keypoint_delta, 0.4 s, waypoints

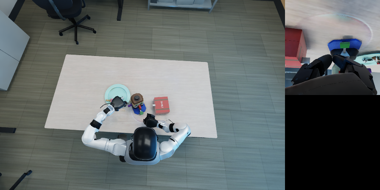R 57 1045 165, -20 68 70, -96 0 -28, 0, tips -7 80 126, -6 84 124, -47 41 57. L -146 916 212, 0 100 1, 84 0 54, 43, tips 5 57 124, 5 109 130, 45 46 56. Camera 1132, 1 95 32, 100 -1 0

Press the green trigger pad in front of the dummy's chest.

R520488477515508493515507496t500500500 L500500500505500503494500497t500501500i500500500m500500500
